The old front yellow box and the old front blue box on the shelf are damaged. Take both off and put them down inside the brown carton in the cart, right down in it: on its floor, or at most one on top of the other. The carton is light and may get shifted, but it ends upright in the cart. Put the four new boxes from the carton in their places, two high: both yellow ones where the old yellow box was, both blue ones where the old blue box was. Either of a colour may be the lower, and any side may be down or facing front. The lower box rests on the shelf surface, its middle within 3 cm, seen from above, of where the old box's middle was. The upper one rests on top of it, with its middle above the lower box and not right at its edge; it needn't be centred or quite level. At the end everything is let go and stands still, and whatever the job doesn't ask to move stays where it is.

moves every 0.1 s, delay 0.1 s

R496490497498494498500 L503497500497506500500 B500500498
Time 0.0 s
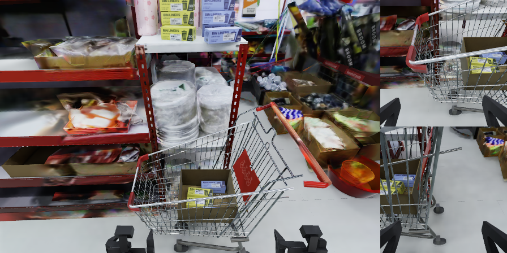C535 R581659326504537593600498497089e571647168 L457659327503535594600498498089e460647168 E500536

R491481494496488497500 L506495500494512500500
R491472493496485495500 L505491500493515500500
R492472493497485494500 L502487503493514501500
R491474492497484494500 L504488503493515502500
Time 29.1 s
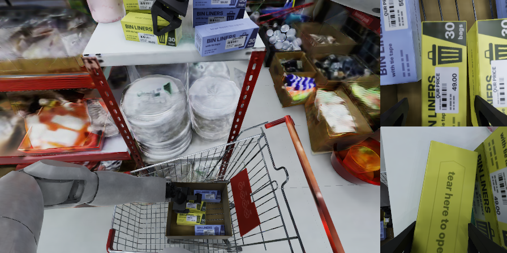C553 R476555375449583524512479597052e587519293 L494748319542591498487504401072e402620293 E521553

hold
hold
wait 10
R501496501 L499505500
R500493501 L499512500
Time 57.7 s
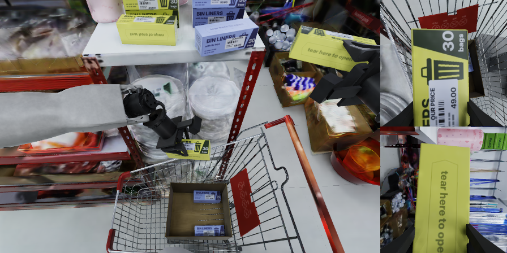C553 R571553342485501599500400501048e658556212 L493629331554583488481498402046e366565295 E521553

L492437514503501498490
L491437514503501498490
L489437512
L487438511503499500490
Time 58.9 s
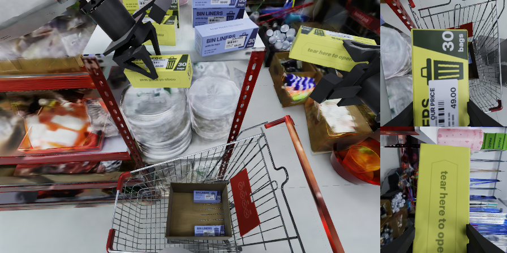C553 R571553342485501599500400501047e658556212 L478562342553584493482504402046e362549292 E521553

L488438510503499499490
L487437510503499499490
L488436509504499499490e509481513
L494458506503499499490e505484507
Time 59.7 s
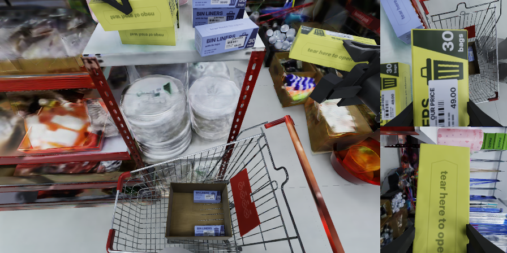C553 R571553342485501599500400501047e658556212 L471533347553585497484507402046e366544298 E521553

L500497499
L500497499
L500497499
L500497499
L500497499
L500497499
L500498500
hold
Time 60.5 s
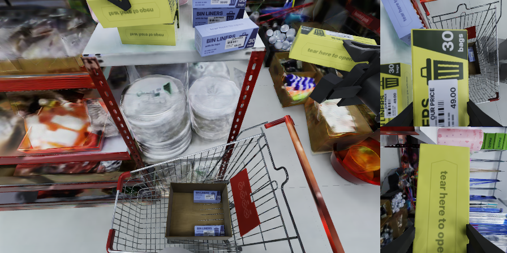C553 R571553342485501599500400501047e658556212 L471532347554584498484508402046e366543298 E521553

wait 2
L499501515500499502490
L499503530500498504490
L501501525501498503490
L503503523500499503490
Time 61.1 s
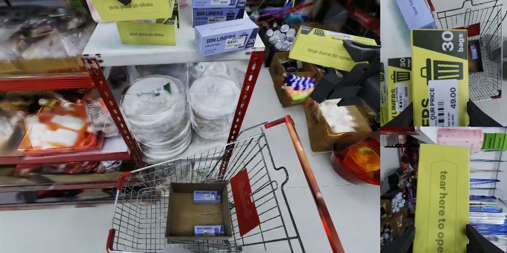C553 R571553342485501599500400501047e658556212 L470533354551586500486508401046e369543301 E521553

L501503527499499504490
L500500525500499503490e508486508
L501500522501499503490e507485507
L501495520502499503490
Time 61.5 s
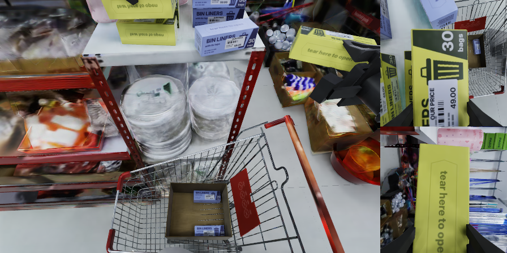C553 R571553342485501599500400501047e658556212 L470537363546589499488505401046e373541305 E521553

L499492522502499502490
L501502517
L501510511499500501490e501491501
L501512510e500490498
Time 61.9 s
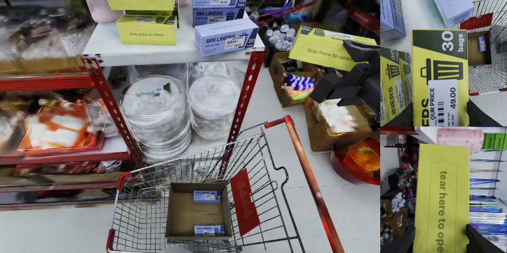C553 R571553342485501599500400501047e658556212 L470536370544590501488507401046e375538308 E521553

L499506508500499502490
L499496504
L501497501
L501506500
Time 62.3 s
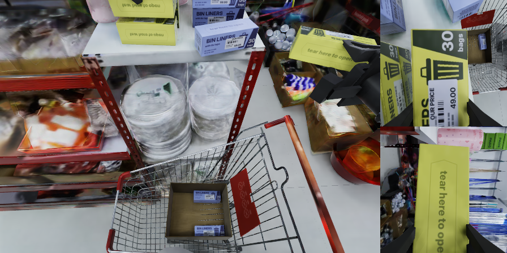C553 R571553342485501599500400501047e658556212 L470539372542591501489506401046e375536307 E521553

L500509500e495495494
L500509500e495494494
L499506500
L499499500502500499519
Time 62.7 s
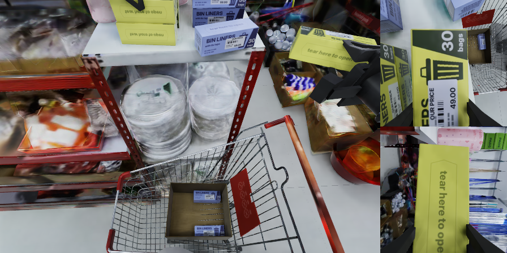C553 R571553342485501599500400501047e658556212 L470542372542591500489505401045e374536306 E521553

L499501500501500500519
L499501500500500500515
hold
hold
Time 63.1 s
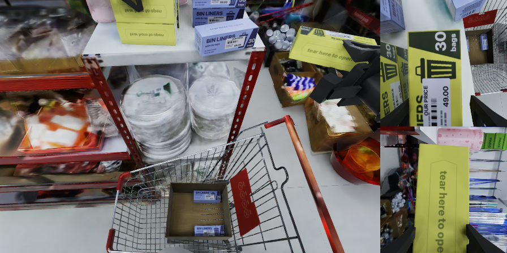C553 R571553342485501599500400501047e658556212 L470542373543590502490507401062e374535306 E521553

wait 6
L500482500
L500465500
L514459498500499498505
L528461494500499496500
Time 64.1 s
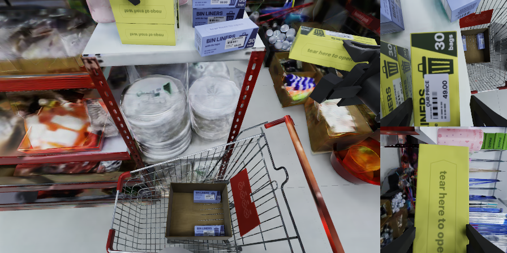C553 R571553342485501599500400501047e658556212 L470536372543590500489505401063e375533307 E521553

L537480490498499497509
L539493489497499497507e513483509
L538499490498498496500e511485507
L537497489498498497507
